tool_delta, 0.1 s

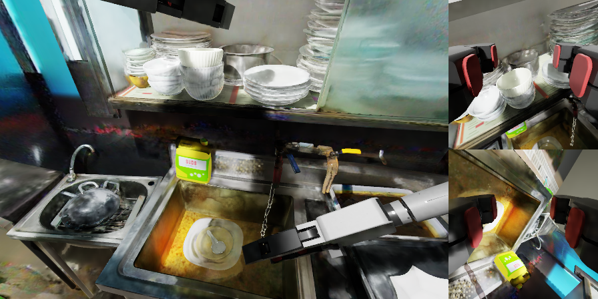R 95 526 282, -78 62 7, -60 -72 -35, 106. L -51 13 487, 51 21 83, 79 28 -55, 106. Base. Head 0 35. Camera 876, 0 58 81, 100 0 0

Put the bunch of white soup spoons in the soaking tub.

R489508527502503501500 L500500500
